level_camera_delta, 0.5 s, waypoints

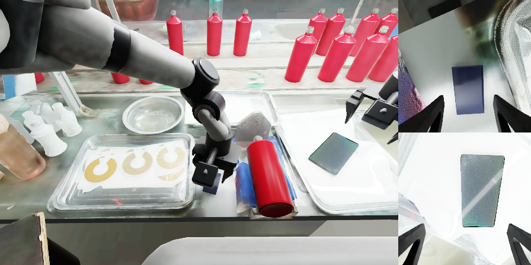R 404 328 341, 0 100 -1, -65 0 76, 89. L 33 430 279, -7 98 -16, -94 -1 35, 50. Base. Camera 467, -1 70 71, 100 1 0

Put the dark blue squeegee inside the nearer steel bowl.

R500500500500500500501 L502508503508496497501 B500500500
